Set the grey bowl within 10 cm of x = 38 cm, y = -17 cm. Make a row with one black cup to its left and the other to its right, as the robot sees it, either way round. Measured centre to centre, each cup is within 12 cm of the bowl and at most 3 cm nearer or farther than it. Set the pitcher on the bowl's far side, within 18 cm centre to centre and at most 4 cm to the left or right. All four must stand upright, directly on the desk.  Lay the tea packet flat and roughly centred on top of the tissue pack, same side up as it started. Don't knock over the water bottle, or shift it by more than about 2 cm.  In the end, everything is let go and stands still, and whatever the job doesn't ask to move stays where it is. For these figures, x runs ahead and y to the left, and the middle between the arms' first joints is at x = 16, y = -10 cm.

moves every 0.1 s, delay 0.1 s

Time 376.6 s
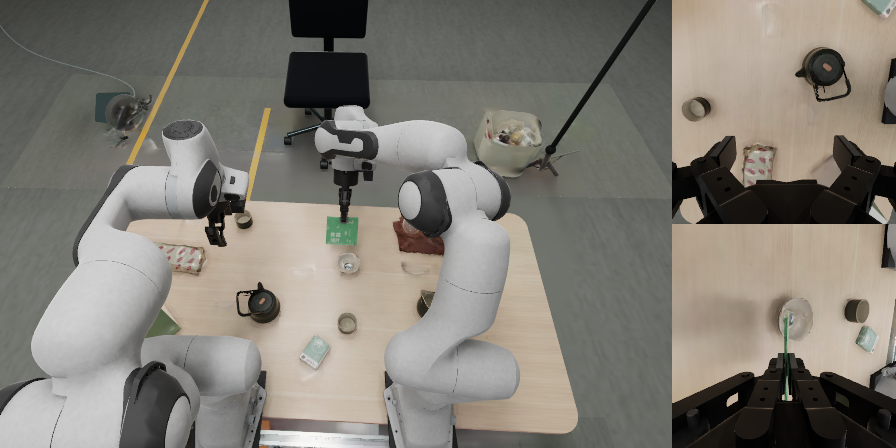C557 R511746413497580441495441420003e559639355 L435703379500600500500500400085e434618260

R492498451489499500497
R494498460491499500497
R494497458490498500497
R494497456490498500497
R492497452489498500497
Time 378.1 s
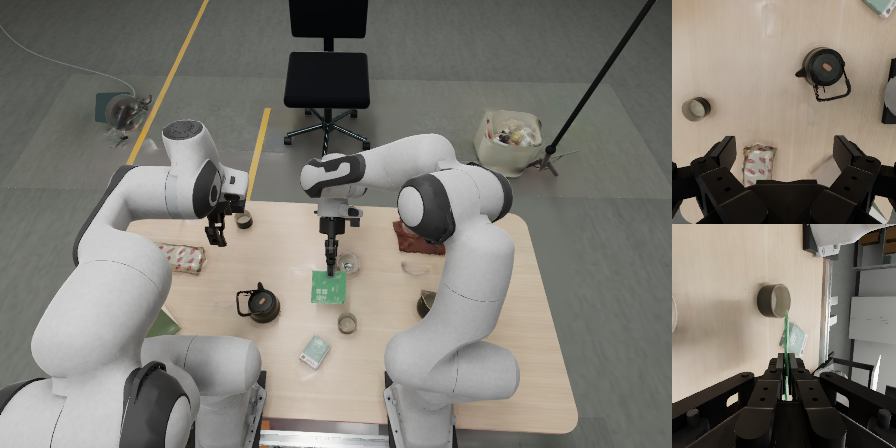C557 R501749368497556417497417444003e557634351 L435703379500600500500500400085e434618260

R490497459490497500497
R489497454489497500497
R490497462491497500497
R489499461491497500497
R488500461490497500497
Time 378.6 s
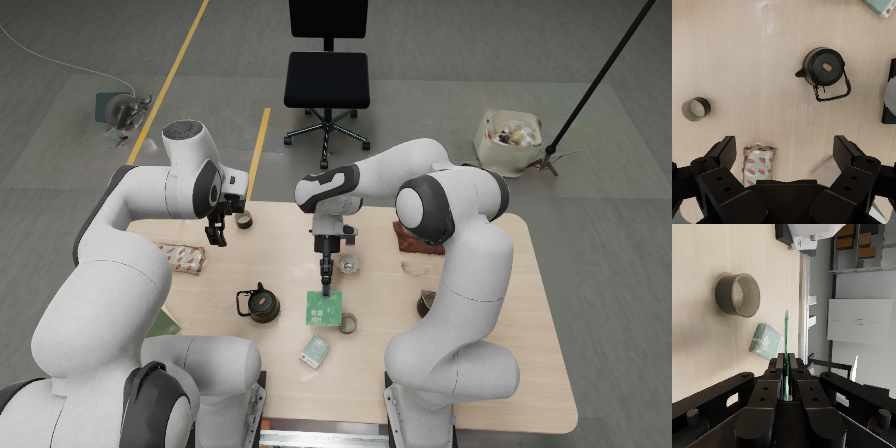C557 R498749353498546411498411454003e556633350 L435703379500600500500500400085e434618260

R486502456489498500497
R487503464491498500497e490507506
R488514470492498501497e490514512
R489522478494498501497
R490527482495499501497
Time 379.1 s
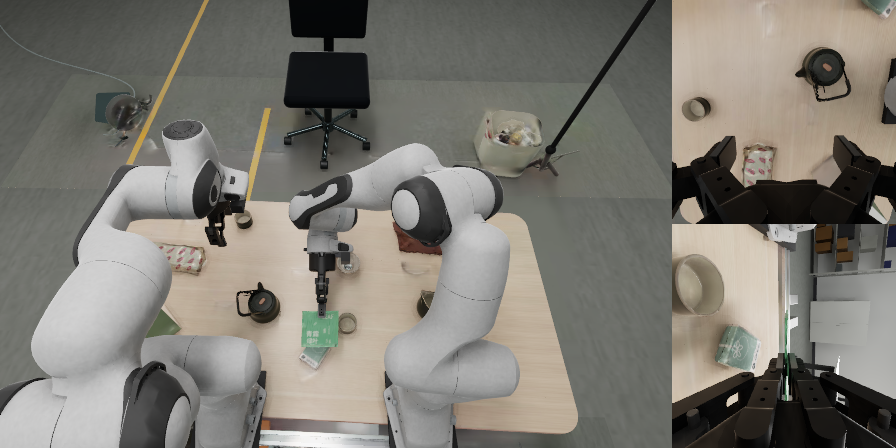C557 R495750339500537407497407463003e554634351 L435703379500600500500500400085e434618260

R490528485495499502497
R491521491495499502497
R492518496496499502497
R493517500498498502497
R493516503499498502497
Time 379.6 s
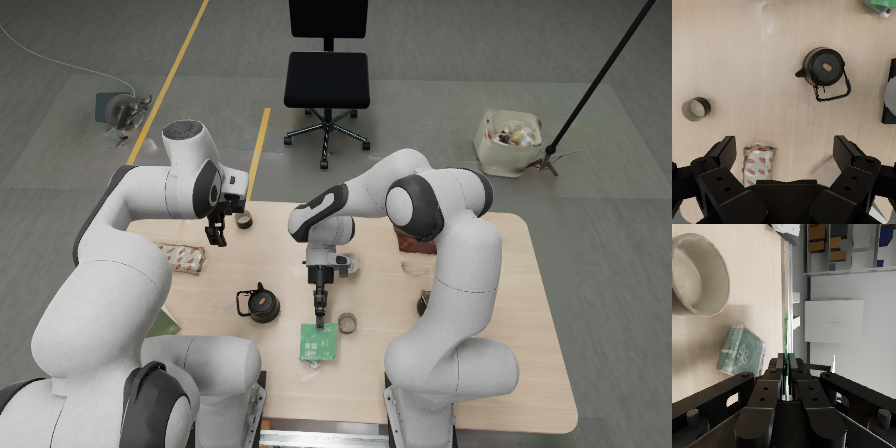C557 R494758334499533406497406467003e552639355 L435703379500600500500500400085e434618260

R493516503499498503497
R493515504499497503497
R494516504499497503497
R494516505499496503497
R495515505499496503497
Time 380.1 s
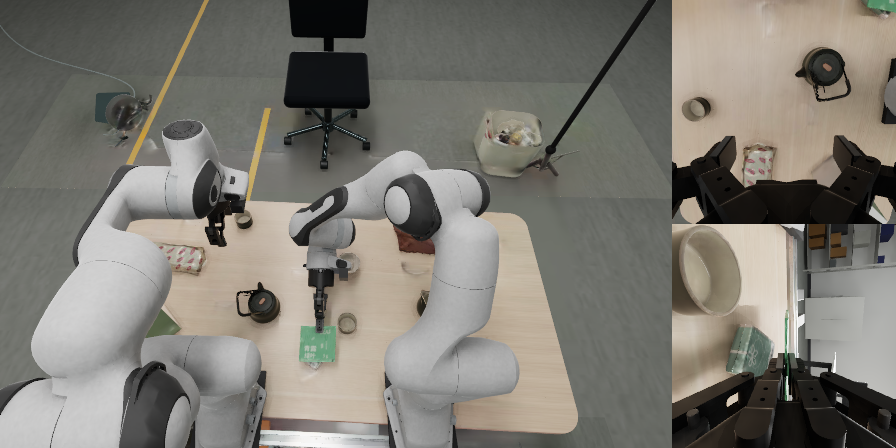C557 R494761333498533406496406467003e552641357 L435703379500600500500500400085e434618260

R495512506499496503497
R495510506499496503497
R495509507499495503497
R495508507500495503497
R496507506500495503497
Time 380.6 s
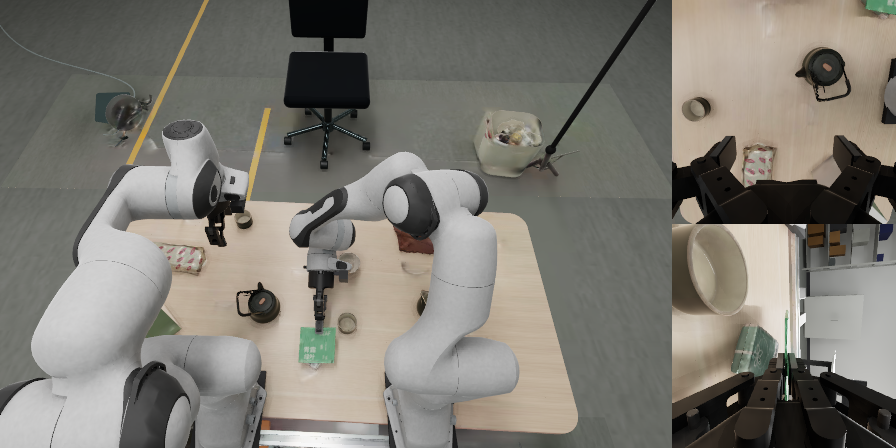C557 R493763333497532405496405468003e552643358 L435703379500600500500500400085e434618260

R496507506500495503497
R497507506500495503497
R497507506500495503497
R497507506500495503497
R497507506500495503497
R497507506500495503497
R497506505499496503497
R497505504499497502497
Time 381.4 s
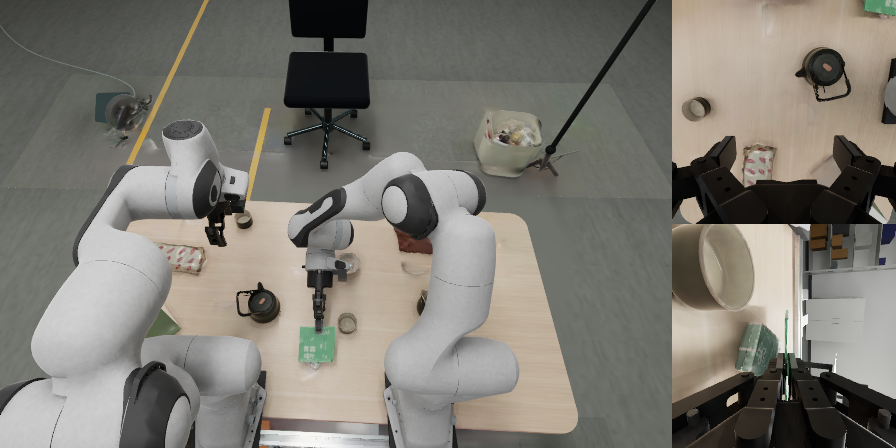C557 R493764334499533406497406467003e551643359 L435703379500600500500500400085e434618260

R499502502
hold
R502498501
R502498501
R502497501
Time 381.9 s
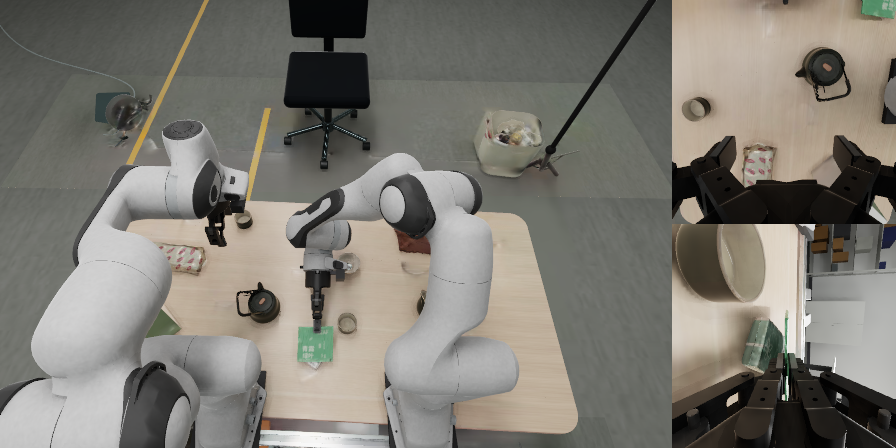C557 R492766335500533406499406467003e550645360 L435703379500600500500500400085e434618260

R502497501
R502497500
R502497500
R502497500
R502497500
R502497500499499500531
R502497500499499500531
R501498500499500500528
R500499500499500500520
R500503499505500500512
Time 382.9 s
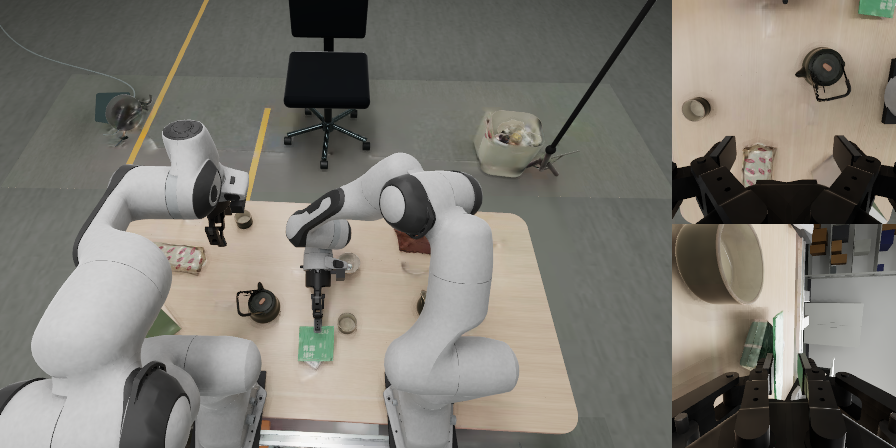C557 R492765335501532405499405468026e550645360 L435703379500600500500500400085e434618260

R499506497510500501500
R499507497511500501500
R501507494514500500500
R502506492517500500500
R504504492515500500500
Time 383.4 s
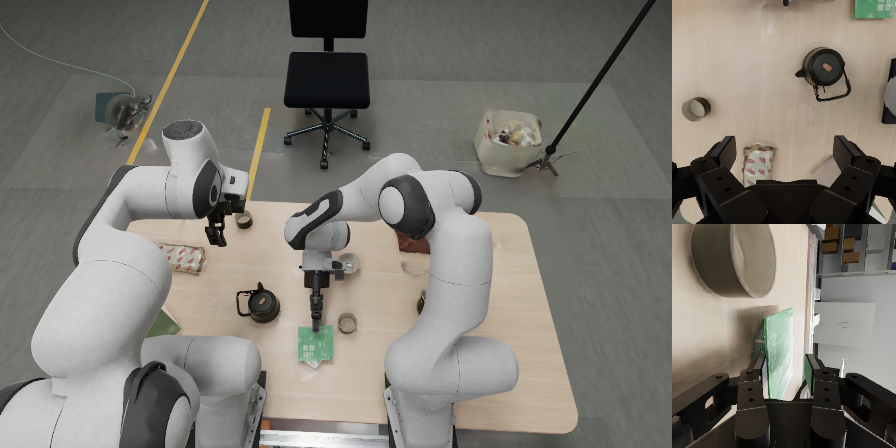C557 R491768335500541409500409459034e549643358 L435703379500600500500500400085e434618260

R505503491517500500500
R506504491518500500500
R506503492514500500500
R506500493510500499500
R506499495507501499500
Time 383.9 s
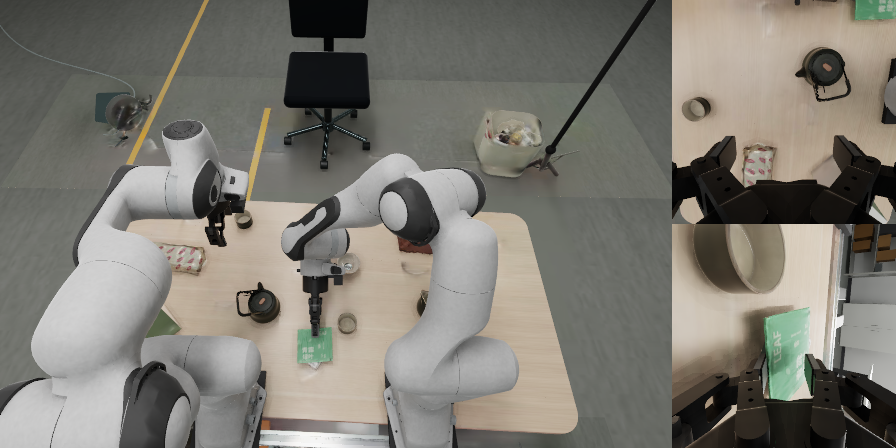C557 R491770334501553415500415447034e548637353 L435703379500600500500500400085e434618260

R504500496505501500500
R504500496504502500500
R503500496503502500500
R503500496503502500500
R503500496503502500500
R503500496503502500500
R503500496503502500500
R503500496503502500500
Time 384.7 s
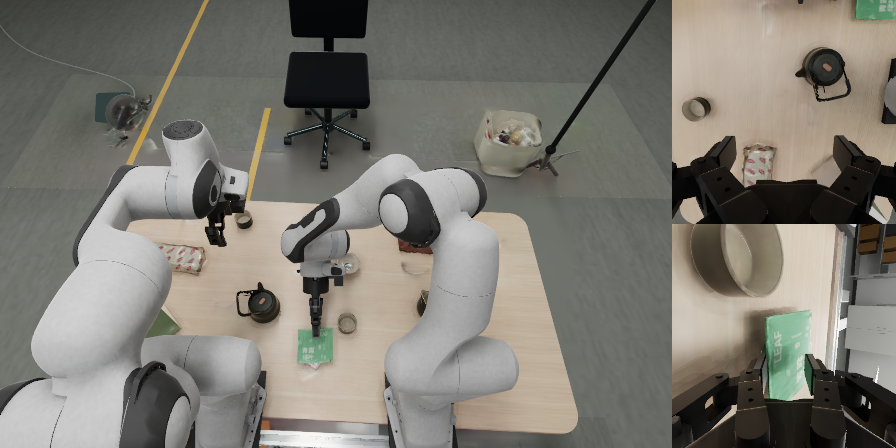C557 R491770333501555417500417445034e548635351 L435703379500600500500500400085e434618260

R503498496503501500500
R501497497
R500497499
R499497500
R498498500
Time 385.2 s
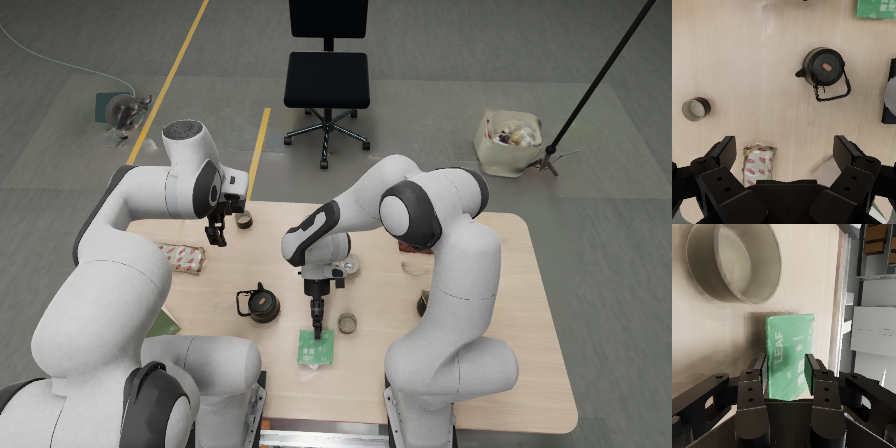C557 R492770333502557418500418443034e548634349 L435703379500600500500500400085e434618260

R498499500
R498499499
R498499499
R498499499
R498499500
R497498500
R497498500
R498499499506502501500
R498499498512502501500
R499498496517502501500
R501496495520501500500
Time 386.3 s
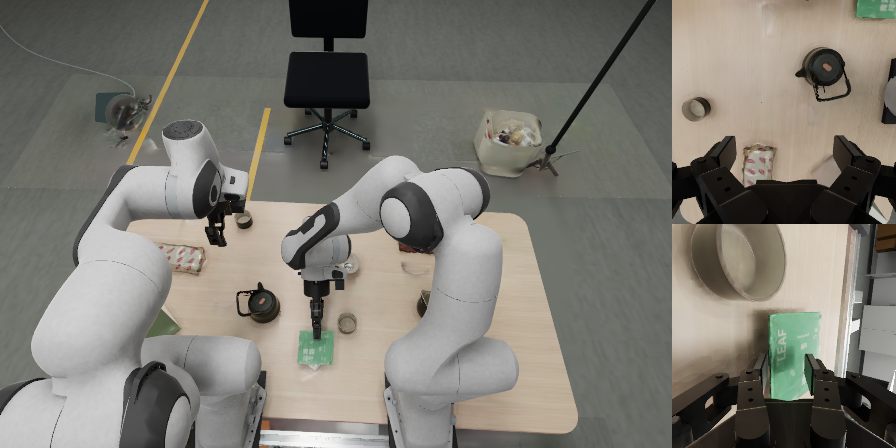C557 R491771333501564423501423436034e547630345 L435703379500600500500500400085e434618260

R503495495522501500500
R505495496523501499500
R505496496523502499500
R505497496523502499500
R504497497517502498500
